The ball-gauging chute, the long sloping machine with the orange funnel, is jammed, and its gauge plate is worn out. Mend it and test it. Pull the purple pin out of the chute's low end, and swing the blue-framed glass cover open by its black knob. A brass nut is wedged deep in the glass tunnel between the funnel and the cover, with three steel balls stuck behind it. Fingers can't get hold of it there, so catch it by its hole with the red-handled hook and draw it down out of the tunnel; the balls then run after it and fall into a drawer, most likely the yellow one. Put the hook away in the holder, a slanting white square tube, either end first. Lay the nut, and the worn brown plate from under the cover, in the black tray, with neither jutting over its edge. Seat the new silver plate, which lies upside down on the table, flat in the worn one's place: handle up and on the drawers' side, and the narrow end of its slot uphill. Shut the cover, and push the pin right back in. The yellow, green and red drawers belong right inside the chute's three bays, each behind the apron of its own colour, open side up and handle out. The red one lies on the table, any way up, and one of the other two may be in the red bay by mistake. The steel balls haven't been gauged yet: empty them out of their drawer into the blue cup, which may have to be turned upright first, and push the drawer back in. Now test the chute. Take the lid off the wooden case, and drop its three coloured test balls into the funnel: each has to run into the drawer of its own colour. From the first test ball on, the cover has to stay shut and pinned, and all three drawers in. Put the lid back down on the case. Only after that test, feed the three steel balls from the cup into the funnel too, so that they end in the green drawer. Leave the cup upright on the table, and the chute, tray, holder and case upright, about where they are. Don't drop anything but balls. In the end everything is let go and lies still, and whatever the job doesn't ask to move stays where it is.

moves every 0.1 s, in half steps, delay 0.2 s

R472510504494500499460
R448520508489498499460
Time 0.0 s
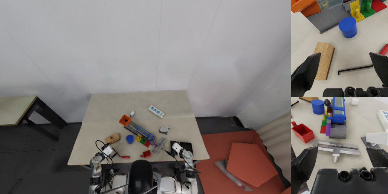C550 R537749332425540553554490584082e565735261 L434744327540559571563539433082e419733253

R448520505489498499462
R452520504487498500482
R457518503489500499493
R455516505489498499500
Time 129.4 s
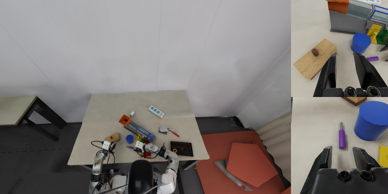C550 R467770334417553517522502597034e543731302 L433743337528553580594503465027e418733258

hold
hold
R490510503
R481516505
R477518506
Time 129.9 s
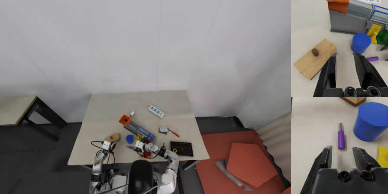C550 R467770335417553518523502597034e542731303 L433743337528553580594503465027e418733258

R484514502
R488514501
R487512500
R484512500
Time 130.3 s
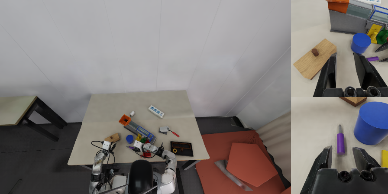C550 R463772336417553519523502597034e539732303 L433743337528553580594503465027e418733258

R484512500
R490510500
R492510499
R490510497
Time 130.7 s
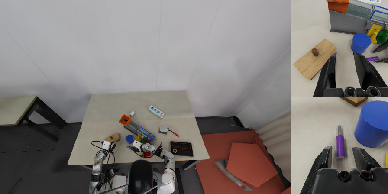C550 R461773337417553519524502597034e536733303 L433743337528553580594503465027e418733258

R492508496
R493504495
R495502494
R498502494
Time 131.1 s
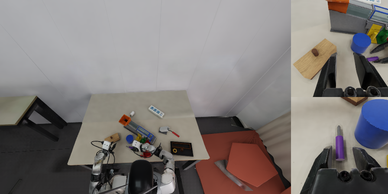C550 R460774337417553519524502597034e535733303 L433743337528553580594503465027e418733258

R498502494
R497502492
R496502495
R498502497
R499500498
R500500500500500500467
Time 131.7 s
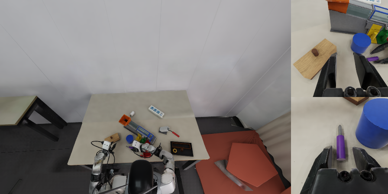C550 R460775336417553518523502597034e535733303 L433743337528553580594503465027e418733258

R500500500500500500467
R499500498500500500480
R500500500500500500488
R500500500500500500488
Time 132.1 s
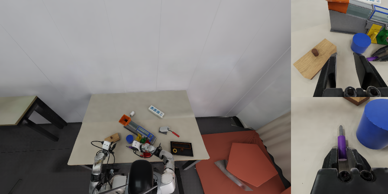C550 R460775336417553518523502597014e535733303 L433743337528553580594503465027e417732258

R500500500500500500488
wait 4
Le490476487
Le480450478
L504498502e475430474
L505494503503500495500e482444484
L502494503
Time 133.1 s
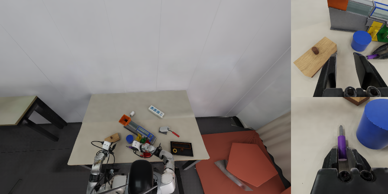C550 R460775336417553518523502597014e535733303 L433744336528555579593504464027e415728256

hold
L497504500
L496504498
hold
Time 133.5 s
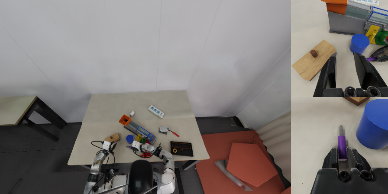C550 R460775336417553518523502597014e535733303 L434742336529553580593503464027e414723254

hold
hold
R507486499 L499528488503508495500
R513472497499504498490 L497556477505516491500
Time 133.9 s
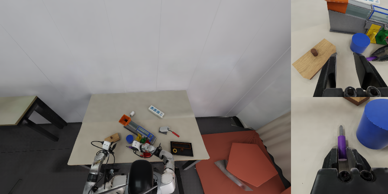C550 R460775336417553518523502597014e536733303 L433743336529553580593502464027e414723253

R516466498 L494564477505518491500
R529464495500508500490 L517562474505520496500
R547464491503510500490 L538560470505522496500
R558462490503512500490 L552560466506524498500
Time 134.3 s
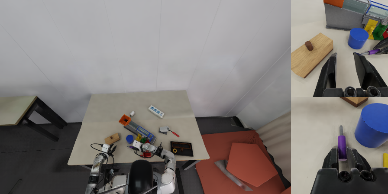C550 R463771336419555519524501597014e540731303 L433751333538548579590497457027e417727251

R561464480502508503490 L561554465504524499500
R562464479502506506490 L571548467506524501500
R567462478505506506490 L578542467504524502500
R539468485503502508490 L560528476504520502500
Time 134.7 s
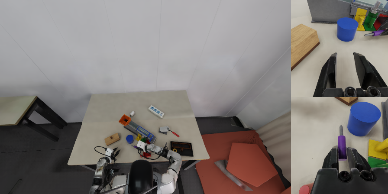C550 R475765334421555526530498595014e550728300 L442761327548544575585498447027e420732248

R540470484503502508490 L563522476504522502500
R550470483503502508490 L570522476503526500500
R572468479505504506490 L585526469503530500500
R570464478506502508490 L586520470503532500500
